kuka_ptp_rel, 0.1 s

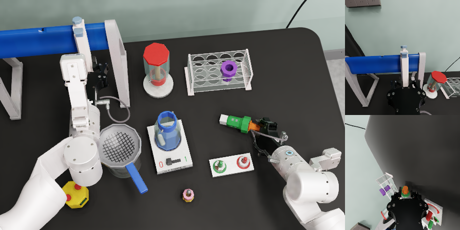R joints 8 34 -18 -95 139 -21 -38, 533 -273 31, 74 13 -66, -67 24 -70, 28. L joints -60 29 79 -83 -73 3 53, 664 117 204, 97 0 -26, -1 -100 -1, 26. Camera 179 -19 1007, 39 -4 -92, -11 -99 0

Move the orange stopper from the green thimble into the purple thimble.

R: PTP_REL {A1 -0.02, A2 -0.14, A3 0.05, A4 0.11, A5 -0.03, A6 0.00, A7 0.07}
R: GRIP(28.0)
L: PTP_REL {A1 0.27, A2 -0.33, A3 0.17, A4 0.76, A5 0.39, A6 -0.68, A7 -0.29}
L: GRIP(11.8)
